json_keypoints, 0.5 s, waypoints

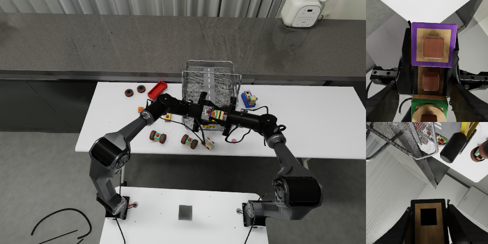R 342 -104 253, 45 82 -35, -78 16 -61, 31. L 308 -107 287, 3 -94 -34, 79 -18 59, 51. Camera -130 -2 938, 52 3 -85, 5 -100 -1
{"right": {"points": [287.9, -202.1, 295.8, 361.5, -107.8, 269.0, 321.8, -99.4, 237.9]}, "left": {"points": [304.0, 5.8, 326.9, 336.1, -113.6, 307.6, 280.2, -100.8, 265.7]}}

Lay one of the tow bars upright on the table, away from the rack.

{"right": {"points": [287.9, -201.9, 296.1, 356.3, -106.4, 265.1, 326.9, -100.3, 242.0]}, "left": {"points": [303.6, 4.7, 330.1, 338.8, -114.2, 312.2, 282.8, -102.5, 268.5]}}
